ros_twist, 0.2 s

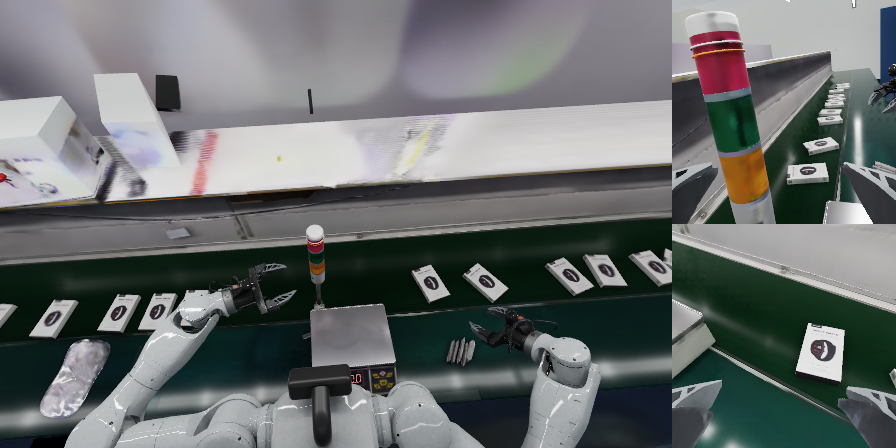R 262 -512 270, 73 39 -57, 48 -88 2, 79. L 373 99 416, 35 -93 -8, -93 -33 -14, 79. Camera -74 -43 1198, 64 -2 -77, -7 -100 -3

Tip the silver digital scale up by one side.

right_twist: {linear: {x: 0.000, y: 0.000, z: 0.000}, angular: {x: 0.00, y: 0.00, z: 0.00}}
right_gripper: {position: 0.079}
left_twist: {linear: {x: 0.064, y: -0.120, z: 0.034}, angular: {x: -0.26, y: 0.22, z: 0.00}}
left_gripper: {position: 0.079}
